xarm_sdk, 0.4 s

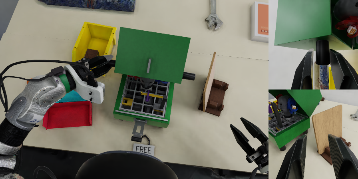R 232 -247 174, 81 56 -16, 57 -82 -1, 26. L 350 90 216, 65 -71 -25, -33 3 -94, 18. Camera 81 -3 683, 40 4 -92, 11 -99 0
right.set_servo_cartesian([231.7, -246.6, 174.1, -178.2, -80.8, 32.7])
right.set_gripper_position(274)
left.set_servo_cartesian([350.0, 90.2, 216.3, -105.0, -12.7, -134.1])
left.set_gripper_position(191)

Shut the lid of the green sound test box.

right.set_servo_cartesian([231.7, -246.6, 174.0, -178.5, -80.7, 33.0])
right.set_gripper_position(279)
left.set_servo_cartesian([300.6, 95.8, 173.4, -105.6, -12.8, -133.5])
left.set_gripper_position(123)
